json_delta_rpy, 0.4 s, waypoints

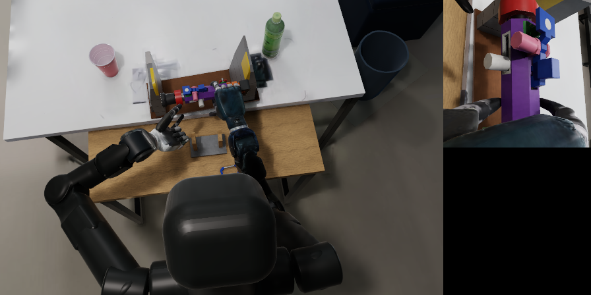R 542 -29 190, 59 52 -62, 71 3 70, 41, tips -20 93 158, -25 154 172, -25 101 110, -42 106 103, -57 111 98. L 484 74 207, 80 -60 0, 1 1 -100, 68, tips 7 82 167, 2 159 184, 26 102 112, 42 102 104, 58 110 101. Camera 7 -12 1219, 32 -2 -95, -11 -99 -1

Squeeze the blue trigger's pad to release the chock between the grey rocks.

{"right": {"position": {"x": 50.8, "y": 4.7, "z": 4.0}, "rotation": {"roll": -0.6, "pitch": -0.1, "yaw": -0.3}, "grip": 0.00, "thumb": {"thumb_x": 0.2, "thumb_y": -1.1, "thumb_z": 0.4}}, "left": {"position": {"x": 44.2, "y": -9.7, "z": 0.0}, "rotation": {"roll": 0.1, "pitch": -0.3, "yaw": 0.4}, "grip": 1.00, "thumb": {"thumb_x": 0.0, "thumb_y": 0.3, "thumb_z": 0.0}, "index": {"index_x": 0.1, "index_y": -0.6, "index_z": 0.0}}}
